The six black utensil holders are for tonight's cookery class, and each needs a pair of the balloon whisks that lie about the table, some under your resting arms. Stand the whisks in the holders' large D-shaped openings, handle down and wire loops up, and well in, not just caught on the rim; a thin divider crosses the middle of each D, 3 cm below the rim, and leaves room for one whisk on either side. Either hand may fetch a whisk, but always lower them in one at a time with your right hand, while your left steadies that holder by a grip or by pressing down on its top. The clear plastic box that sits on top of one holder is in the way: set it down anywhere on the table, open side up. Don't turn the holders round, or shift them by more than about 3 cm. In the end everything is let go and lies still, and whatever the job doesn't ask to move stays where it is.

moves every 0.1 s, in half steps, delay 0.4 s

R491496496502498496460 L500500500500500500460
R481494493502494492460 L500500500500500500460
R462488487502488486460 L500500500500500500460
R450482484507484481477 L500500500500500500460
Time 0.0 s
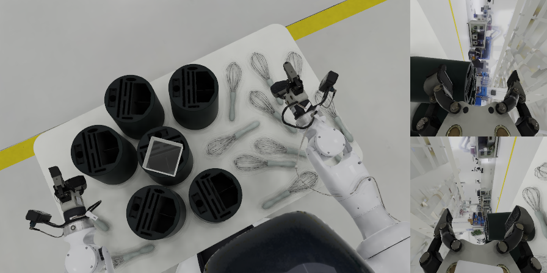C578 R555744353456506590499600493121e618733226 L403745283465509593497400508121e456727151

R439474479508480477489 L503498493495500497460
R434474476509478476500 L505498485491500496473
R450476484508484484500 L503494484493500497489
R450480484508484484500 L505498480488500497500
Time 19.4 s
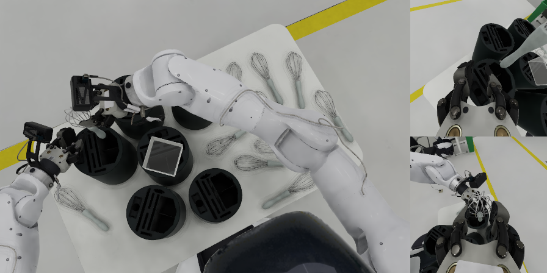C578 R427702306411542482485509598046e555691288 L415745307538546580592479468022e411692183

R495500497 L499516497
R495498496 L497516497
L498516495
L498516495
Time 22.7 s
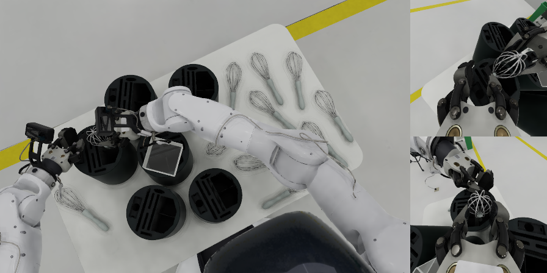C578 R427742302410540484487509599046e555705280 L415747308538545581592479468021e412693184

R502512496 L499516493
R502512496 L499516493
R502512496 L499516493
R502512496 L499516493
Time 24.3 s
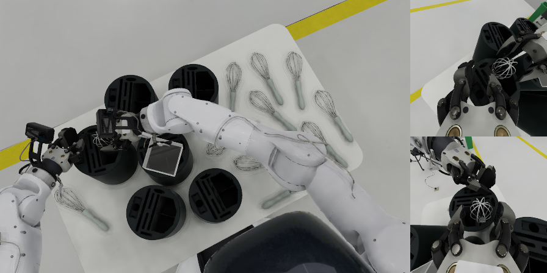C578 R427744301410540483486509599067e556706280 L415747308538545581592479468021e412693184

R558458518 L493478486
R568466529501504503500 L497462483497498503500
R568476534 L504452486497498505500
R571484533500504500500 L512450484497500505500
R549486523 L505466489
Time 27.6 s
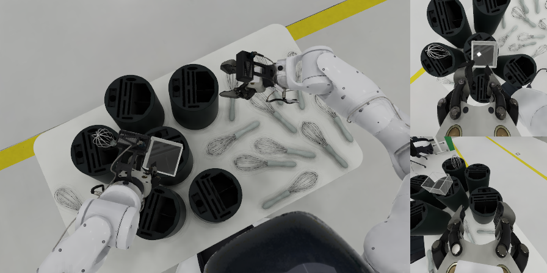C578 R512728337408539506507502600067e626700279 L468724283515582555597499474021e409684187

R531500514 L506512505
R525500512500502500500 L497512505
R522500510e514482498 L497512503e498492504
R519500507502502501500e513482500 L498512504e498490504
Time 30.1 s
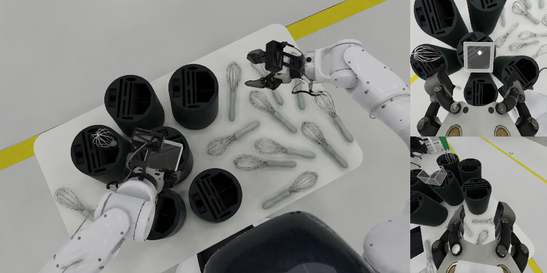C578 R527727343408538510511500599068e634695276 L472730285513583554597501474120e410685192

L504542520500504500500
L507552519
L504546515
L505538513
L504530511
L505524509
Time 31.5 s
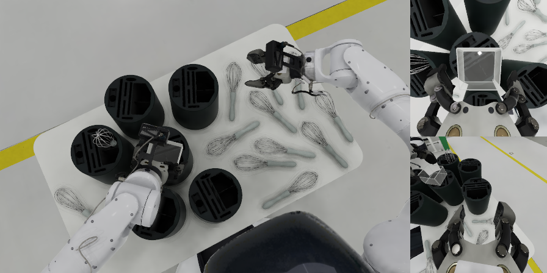C578 R527727343408538510511500599068e634695276 L473746291514583553596501473120e413691196

hold
hold
hold
R505504498497502497500 L500500500500500500460
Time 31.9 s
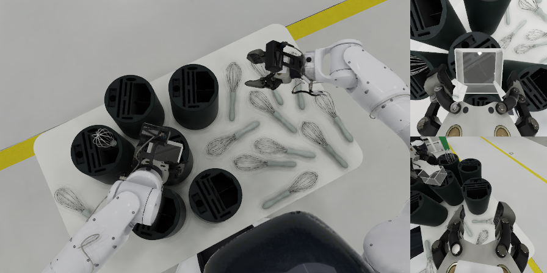C578 R527727343408538510511500599068e634694276 L473747292514583553596501473120e414692196

R512508497494502493500 L500500500500500500460
R521516492492502490500 L501478503500500500469
R525520489491502487500 L505458504500498500472
R529524489490504484500 L488442492500502500473
R531524490491504482500 L472442474500508500473
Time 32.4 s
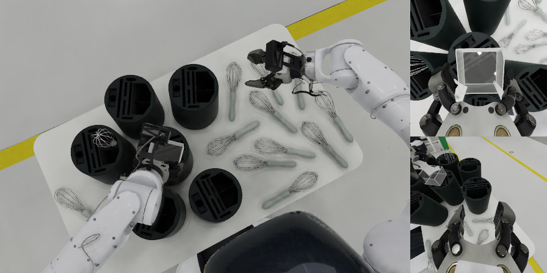C578 R528728343409540510512502599068e634694276 L473747292514583553596501473106e414692196

R524518491493504486500 L463456476500506500490
R522516490492504488500 L460472468500506500490
R526518488490504484500 L451482458500508500490
R528520491490504484500 L443486452498510499490
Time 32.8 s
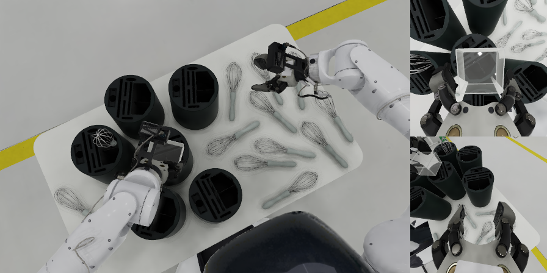C578 R534732341414550509515508598068e637691275 L471739289516584552595500470106e412688194

R520512496493502490500 L461490466498506499490
R520516494494504489500 L461494466500506500490
R526520492491506485500 L457498454500510500490
R527520488491504485500 L441500446498508499490
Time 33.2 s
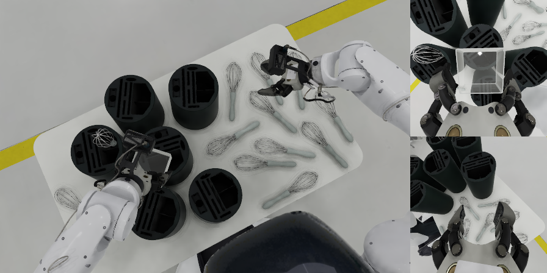C578 R539736339420559508520513597068e638689274 L463735281520584549593499463106e408682183

R519512493493502490500 L460500464498506499490
R519514491494504489500 L460504464500506500490
R526520492493506486500 L457506454498510499490
R527522488491506485500 L444510445497508501490
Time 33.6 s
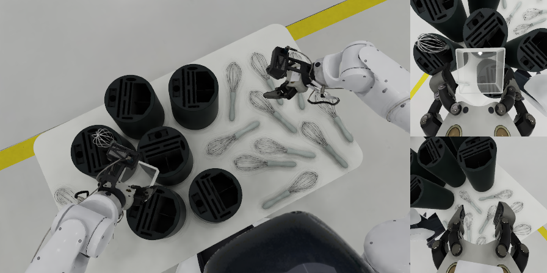C578 R543740338426567507524516596068e640687273 L455734272525584548590498457106e407676171

R519514493494504489500 L460506464
R519514491494504489500 L461514460498506499490
R524518491493506486500 L461518451498512499490
R527522488491506485500 L446524444497508501490
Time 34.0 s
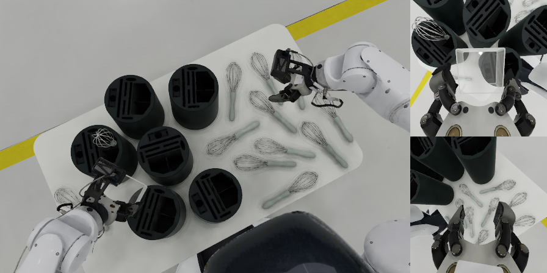C578 R548744336433574506529519594068e641686273 L447735264528584545587498450106e408669160

R518514491493504490500 L463516461498506499490
R519514491494504489500 L467522461498506499490
R526518492493506486500 L469530453500510500490
R527520490494508484500 L461540442497510501490
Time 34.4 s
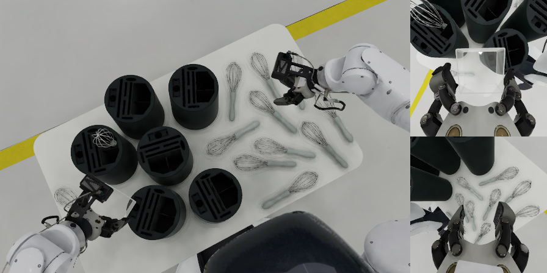C578 R553747334441580505535520592068e641685272 L439738255532584543583497444106e410664152

R519514491496506489500 L473528459497506501490
R518514491496504489500 L482534463500504500490
R527520490493506486500 L488544459500510500490
R527524488492506483500 L483558446497510501490
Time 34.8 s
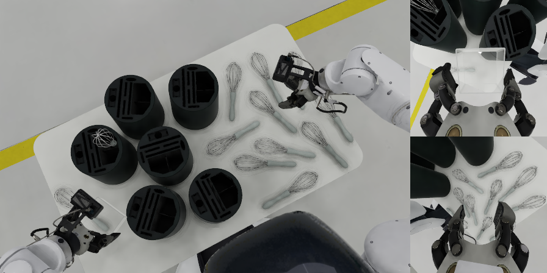C578 R557751333449586504541520589068e641685272 L433744246536584540578496438106e412660148

R519516493494504489500 L488538464
R515514491496506489500 L495542463498504499490
R524520491495508487500 L498550462500508500490
R528524487494506484500 L498562453500508500490
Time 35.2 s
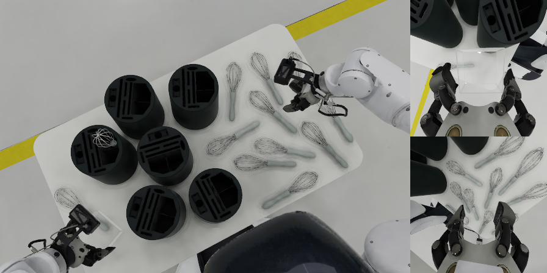C578 R562755331458591503547520586068e642684272 L430752238538584539574498433106e413658146

R519518491497506488500 L499542469
R518518491496506489500 L502544468500506500490
R524522487493506486500 L504552467502508501490
R528526487494508484500 L507562457500508500490
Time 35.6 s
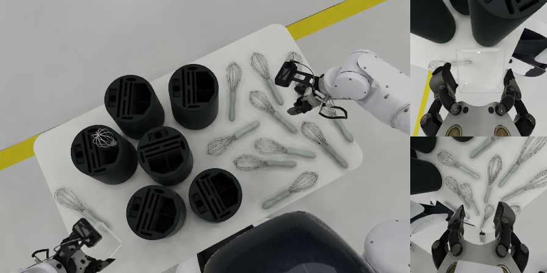C578 R567758330466594502553518583068e642685272 L429762231539584537571498429106e413658146

R517518492496506489500 L505544469
R521522488495506487500 L505546471500504500490
R528530487496508480500 L505556469502506501490
R526530486495508482500 L509554467
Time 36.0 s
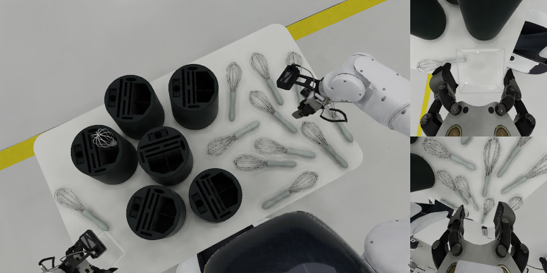C578 R572762328475597501559515579068e641685272 L430772224541584536567499426106e412661147

R527536484495508482500 L507554470499504502490
R538544485495512478500 L505558474
R538550480495512478500 L506556477500504500490
R530548483497508483500 L506548483
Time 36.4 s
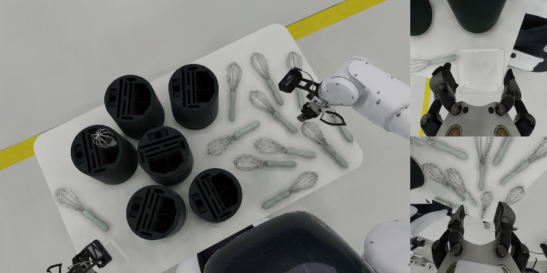C578 R577767326487599499565510575068e641686273 L431782218542584535565500424106e411665149

R517534488498504490500 L503528493
R510530492497504492500 L502522496
R510530493498504495500e491500509 L500520500
R509530491498502495500e494498508 L501520498
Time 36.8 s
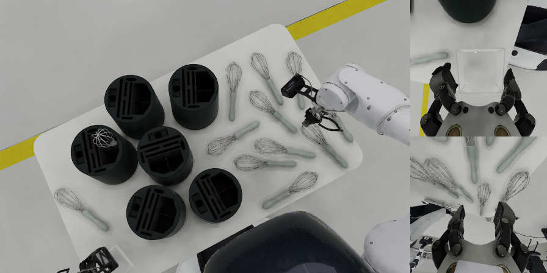C578 R584776323501600498572501570068e639688273 L432792214542584535563501422106e410670152

R508518497 L500514500
R502514501 L499512502
R501516498 L499510502e504514495
R502518496 L499508502e504514495
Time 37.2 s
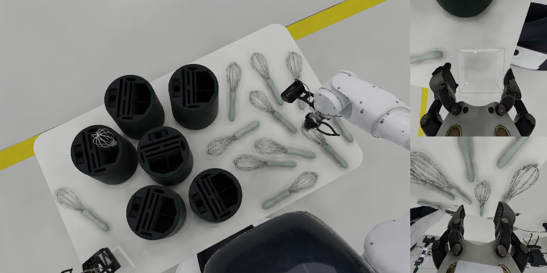C578 R587782322505600496573499568068e638690274 L432796213542584535562501422106e410673153

R502518496 L500510500
R499518497 L500510500
R499514497 L498506504
R499508497 L498502504
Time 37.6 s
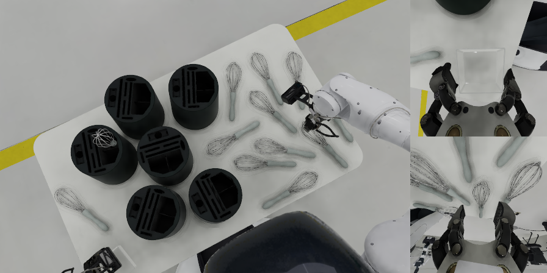C578 R587785322506600497574498568068e637690275 L432798213542584535562501422106e410675154

hold
hold
hold
hold
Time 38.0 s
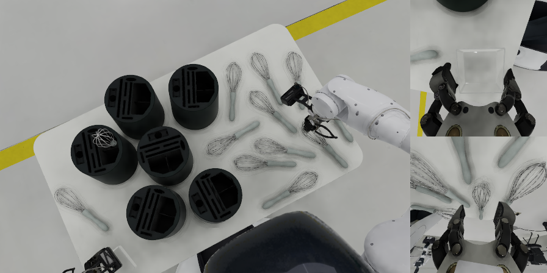C578 R587787322506600497574498568068e637691275 L432800213542584535563501422106e410677154

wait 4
L500500500500500500515
L500500500500500500515
L500500500500500500513
hold
hold
hold
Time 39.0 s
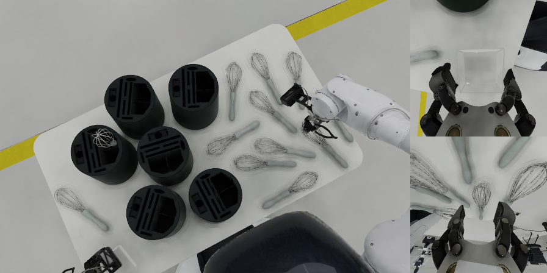C578 R587787322506600496573498568068e637691275 L432800213542584535563501422116e411677154

hold
R504522502 L498488499
R507542503 L495474497
R508552497 L490452493
R503548497 L489444495
R502538496 L491454496
